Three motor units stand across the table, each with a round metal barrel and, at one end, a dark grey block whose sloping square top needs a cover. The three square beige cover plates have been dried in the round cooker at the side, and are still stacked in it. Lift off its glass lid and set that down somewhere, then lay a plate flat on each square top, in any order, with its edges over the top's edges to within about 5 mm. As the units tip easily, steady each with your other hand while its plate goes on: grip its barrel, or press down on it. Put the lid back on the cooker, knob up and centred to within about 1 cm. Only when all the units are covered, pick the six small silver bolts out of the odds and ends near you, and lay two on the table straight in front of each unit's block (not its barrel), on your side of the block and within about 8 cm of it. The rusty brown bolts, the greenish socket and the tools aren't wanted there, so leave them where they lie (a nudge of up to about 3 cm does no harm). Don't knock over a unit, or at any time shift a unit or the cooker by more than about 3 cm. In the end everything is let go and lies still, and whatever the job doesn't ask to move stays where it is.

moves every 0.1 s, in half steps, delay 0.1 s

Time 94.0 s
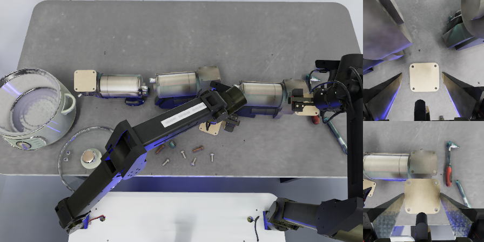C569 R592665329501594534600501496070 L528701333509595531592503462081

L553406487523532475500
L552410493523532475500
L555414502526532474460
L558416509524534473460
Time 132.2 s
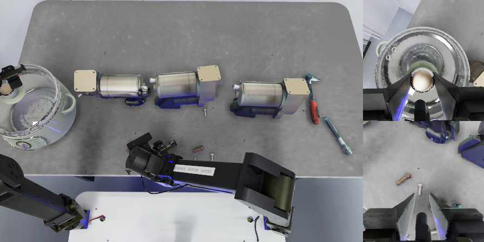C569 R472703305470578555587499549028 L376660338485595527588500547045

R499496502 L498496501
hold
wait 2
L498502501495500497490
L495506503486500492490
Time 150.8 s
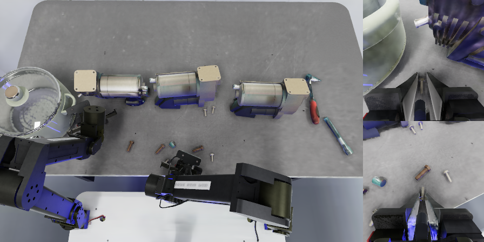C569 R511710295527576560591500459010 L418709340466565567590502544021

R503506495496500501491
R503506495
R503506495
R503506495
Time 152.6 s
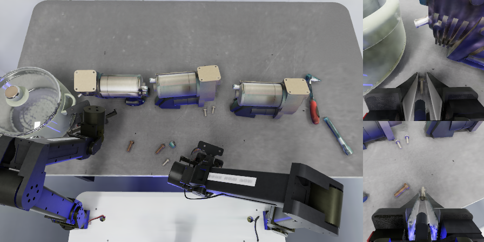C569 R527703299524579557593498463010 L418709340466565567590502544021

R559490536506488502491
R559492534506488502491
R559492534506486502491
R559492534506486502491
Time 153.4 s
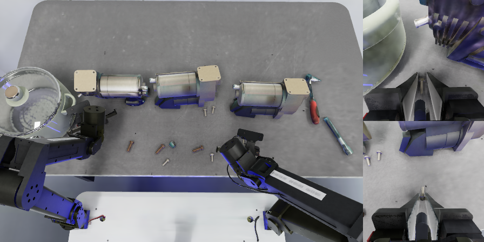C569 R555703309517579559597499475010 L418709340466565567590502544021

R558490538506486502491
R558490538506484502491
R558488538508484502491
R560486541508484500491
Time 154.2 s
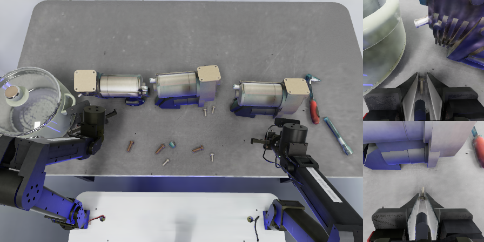C569 R581705318507580559599501486010 L418709340466565567590502544021

R567482545511484499491
R559484543509486496491
R553488541509488496491
R536498536509490496491
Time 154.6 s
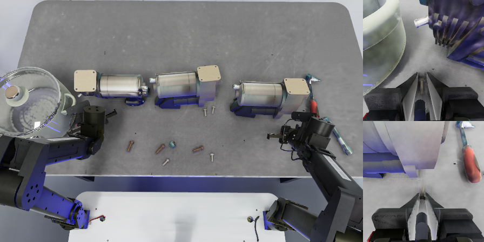C569 R593705324503580560600502493010 L418709340466565567590502544021

R520506534509494496491
R507506527509496498491
R508502525509498496491
R505500520509498496491 L503488497
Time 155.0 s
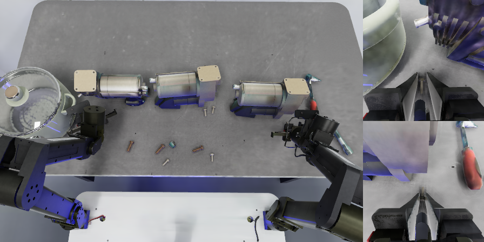C569 R596709327501580560600502496010 L418709340466565567590502544021

R504502516509500498491 L504474493
R505496514507500498491 L515466481498504499500
R503492511 L525464476496508499500
R502494507504500499514 L535480468496514501507
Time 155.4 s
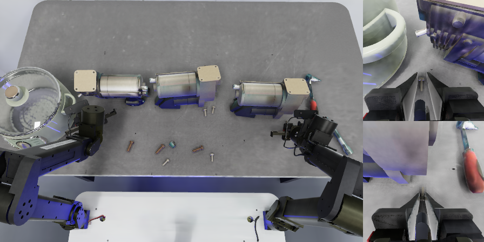C569 R596710328501578562600502497010 L420703338467565569591502542021

R502494507504500499512 L543496464493520502507
R502492507502500499509 L545504462493522502500
R505494505 L548502467494524500500
R503474497 L550502468494526500500
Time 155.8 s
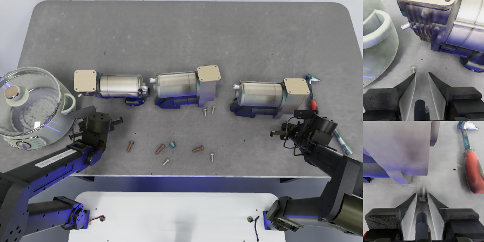C569 R596710328500578562600502497021 L428701332475566571595503530028

R500456492 L550504466494526500500
R478458482502500499507 L551504464494528500500
R454472471500500500507 L551504464494528500500
R438488469 L550504466494528500500
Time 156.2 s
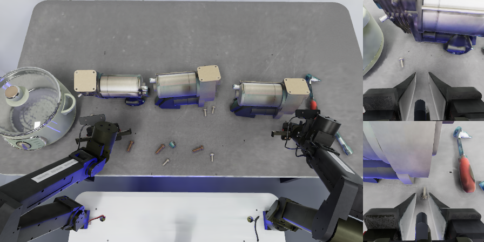C569 R593704326502577563600500497026 L437701326487568572599504514028

R435496470 L550504466494526500500
R437498471 L550504466494528500500
R439496473 L551504464494528500500
R437496473 L551504464494528500500
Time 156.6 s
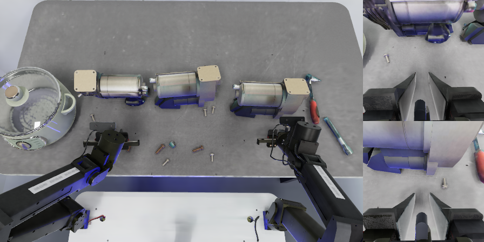C569 R580703320501578563600500499028 L447701320499570572600505497028

R437498473 L551502464494526500500
R439498471 L551502464494528500500
R441496472 L549502463494528500500
R441496472 L550502466494528498500
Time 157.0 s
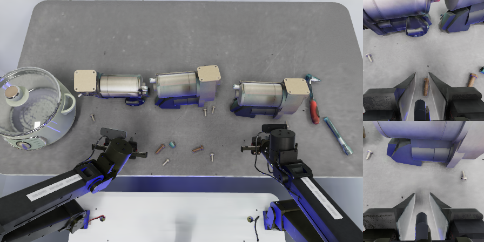C569 R567703314500578563600500500028 L456701313510572569598505480028

R441496472502506501500 L551502464494526498500
R441496472502506501500 L553500464494526500500
R441496474503506503500 L552498466494526500500
R440494478503508503500 L552498466494528498500
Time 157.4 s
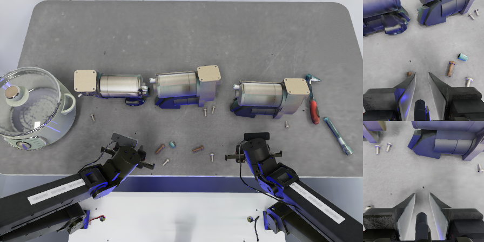C569 R554703308500578562600499501028 L465701307521574564593505463028

R440492478503508503500 L551500464494528498500
R440490478503508503500 L553500464494528500500
R442492476503508503500 L550498466494526500500
R464492486503508503500 L533498476496516499500
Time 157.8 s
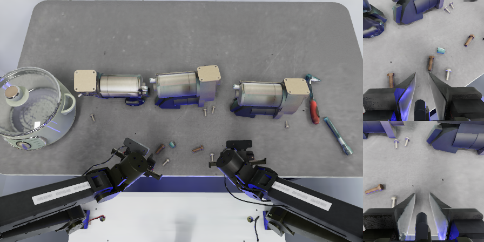C569 R542703302500579562600499501028 L474702301531576557585504448028

R472494490503508503500 L528500481496514499500
R470494490504506501500 L530500481496514499500
R468494489 L532498480496516499500
R475492491 L527496482498514499500
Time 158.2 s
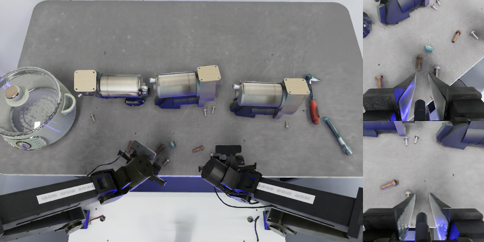C569 R535703299501578562600499500028 L479702297536577553581503441028

R481492495 L522496487498510499500
R485494496 L517498490499508498500
R486494496 L515498490499508498500
R488494497 L517498490498508499500
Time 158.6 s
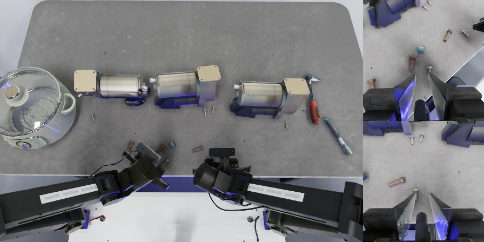C569 R531703297501578562600499499028 L482702295539577550577503437028

R488494499 L515500490498506499500
R488494499 L515498491498506499500
R490494499 L512498493
R496494501 L510496494
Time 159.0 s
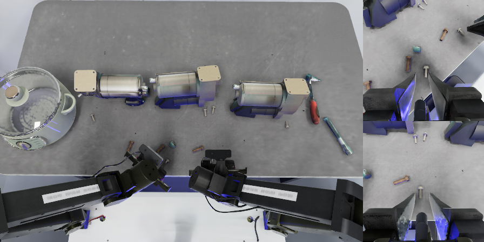C569 R528703296501578562600499499028 L484702294540578549575503434028

R501494502 L507498496
R501494502 L505498497
R501494502 L505498497
R499494502 L505498497
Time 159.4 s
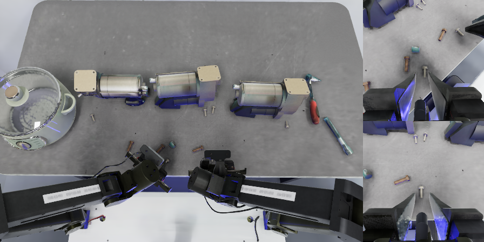C569 R528703296502578563600499498028 L484702294540578549575503434028

R499496502 L504498499
L504498499
hold
hold
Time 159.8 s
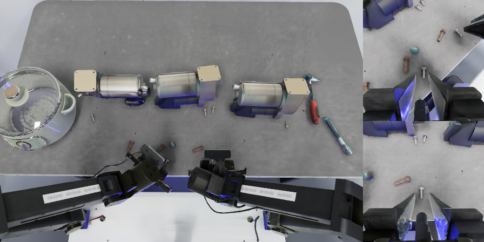C569 R528702296502577563600499498028 L485701294541578548575502434028

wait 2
R499514512500498500500 L509512506498504499500
R497524520 L517522513498508499500
R494526521 L521522516501510498500
R493516511 L516508510503508497500
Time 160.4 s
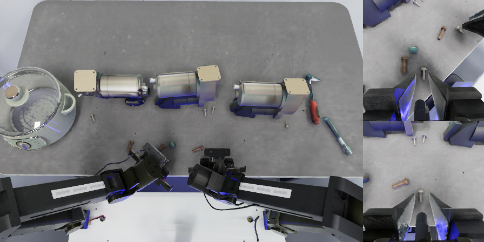C569 R528705299503577564600499497028 L486705295541579546573501432028

R494516507 L513508507503504497500
R497520503 L509512506
R497522503 L505516505
R497518503498496501500 L505514505
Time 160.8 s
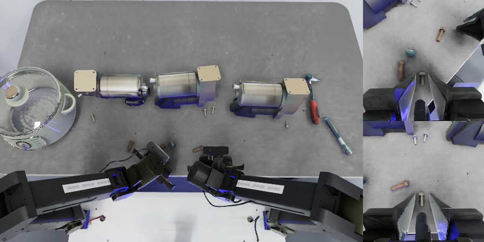C569 R528707300502577564600499497028 L489707296543578545571501430028

R497518505 L505514503
R497518505 L505514503501502498500
R495516503 L503512503
R496510499 L501506502
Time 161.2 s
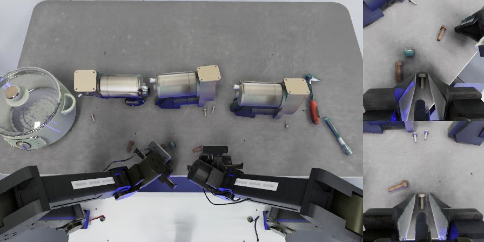C569 R528710302502577564600499498028 L489710297543578545571501430028

R499506498
R499506498
R499506498
R499506498498498499473 L498502499502502501473
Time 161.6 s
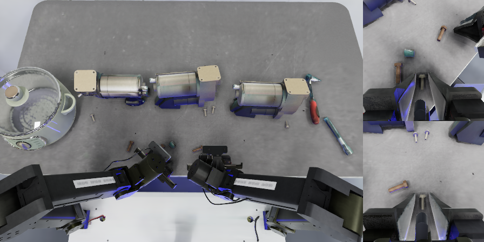C569 R527710302501577564600500498028 L490710297544578545571501430028

R501506496498498499473 L498502499502502501473
R503506497498498499486 L499502498499502502486
R503506497496498499491 L499502498499500502491
R503506497497498497491 L498502499499500502491
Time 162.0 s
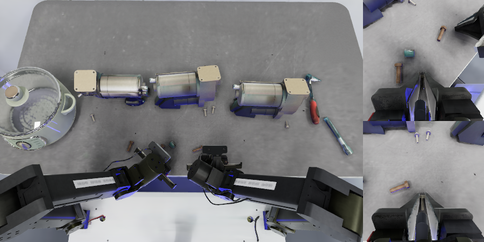C569 R527710302500576565600501499010 L490710298544577545571501429011

R503504495497500497491 L498502499499500502491
R503504495
R503504497
R503504497
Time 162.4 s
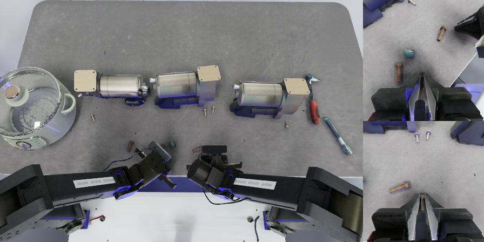C569 R527710302501576564600500499010 L490710298544578545571501429011

R503504497
R503504497
R503504497
R503504497
R503504497
R503486497 L500482500
R503466497 L500460500
R513448507502498501491 L486446513501492498491
R520434524507498504491 L473442524501486496491
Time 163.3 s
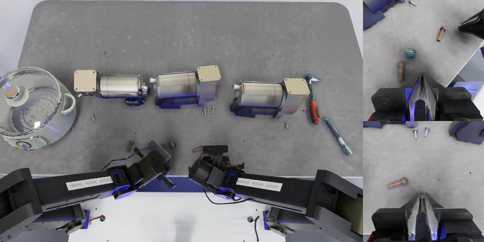C569 R529708300502579561600498500010 L489706297542579545571502429011

R536452535507496504491 L453464535501478498491
R548474538508494502491 L447484542501472498491
R552486539508492502491 L442494547503470497491
R546484543510490503491 L442494547503470497491
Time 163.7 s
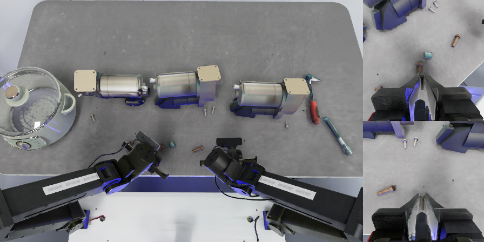C569 R538703304500580560600499502010 L480701303536579549580502439010

R545482547512490503491 L443492549503470495491
R547482548512490503491 L444492547503470495491
R549480548512490503491 L444492547503470497491
R549480548512490501491 L444492547505470497491
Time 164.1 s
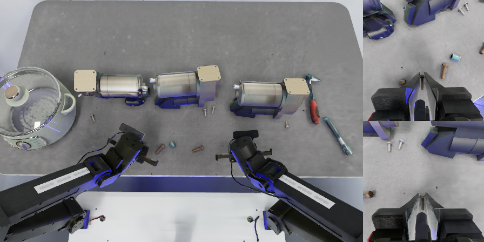C569 R550704309497581559600500506010 L467702311526579555590502456010

R549480548514490502491 L442492549505470497491
R551480549515488500491 L443492549505470495491
R553478551515488500491 L443492549505470495491
R555478552513488499491 L445490550505470495491
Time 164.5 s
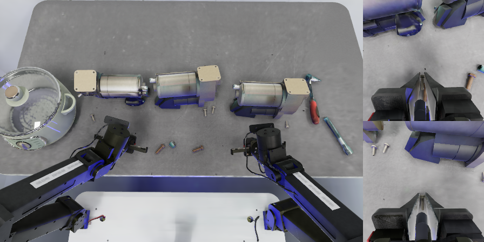C569 R561705314493581558600502510010 L455703318514580559596503473010

R556476554515490498491 L447488552507470496491
R558474555516490496491 L446486554507470496491
R560476555516488496491 L444486555507470496491
R562476556514488495491 L442488555507470498491
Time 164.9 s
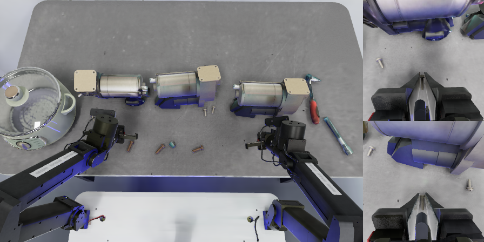C569 R572705320489581558599504514010 L444703326503580560600503492010

R562478554514488495491 L442488553507470498491
R561480549514490493491 L443488549509472498491
R542482538512492493491 L464486536509482498491
R533488538512494493491 L472494534509486498491
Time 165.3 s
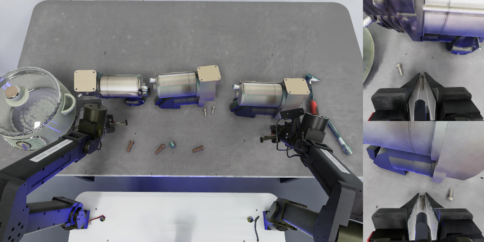C569 R582705325485580558598505519010 L433704333492580560600503509010

R533496538512494495491 L474500536507486498491
R533498538512496493491 L474502535507486498491
R528492534512496493491 L482496530509488498491
R520492532512498493491 L489500524509492498491
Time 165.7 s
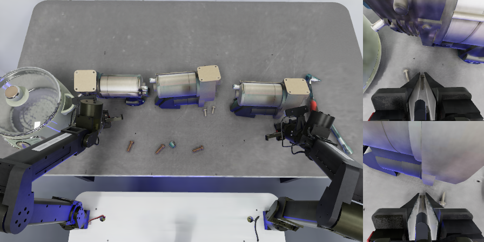C569 R586708328483580558597506522010 L428706337488580559599503516010

R513494528510500492491 L494502521509496498491
R509496527510500492491 L495502519507498498491
R510498525510500492491 L498504516507498498491
R512498524510500492491 L500504515506498500491
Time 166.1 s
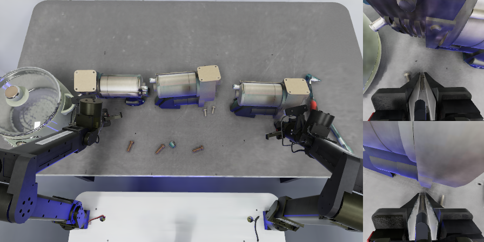C569 R586710330482579558597505523010 L427708339487579559598502519010

R512498524510502492491 L500504515506498500491
R511496520508502492491 L498500514506498500491
R511498513506502493514 L499496512506498500514
R510498511504502493512 L498496508504498499512
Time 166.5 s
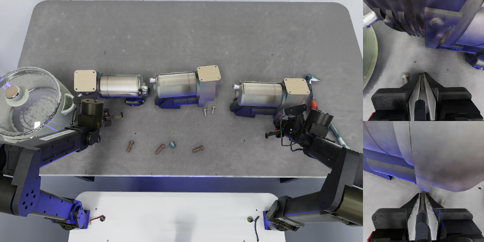C569 R586710332482578560597504524011 L427710340487579560598502519012

R510498509502504492508 L498496506504500499508
R518498511503506490500 L500496506
R518498511503506490500 L500496506
R518498511503504490500 L501496504
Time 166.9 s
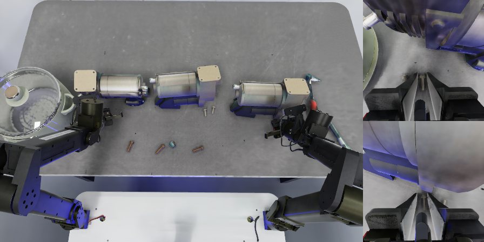C569 R585710332480577560597506525020 L427710340487579560598502519021

R518498511503504490500 L501496504
R518498511503504490500 L501496504
R518498511503506490500 L501496504
R518498511503506490500 L499496502
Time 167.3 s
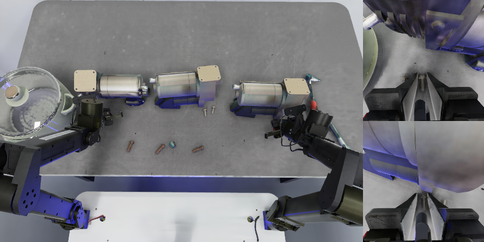C569 R585710332480577560597506525020 L427710340487578561598502519021

R518498511503504490500
R518498511503504490500
R519480505503504490500 L502478494
R521460499503506490500 L503460488
R519432482505504491540 L508440471500498500540
R515414473506502491540 L511430457498498501540
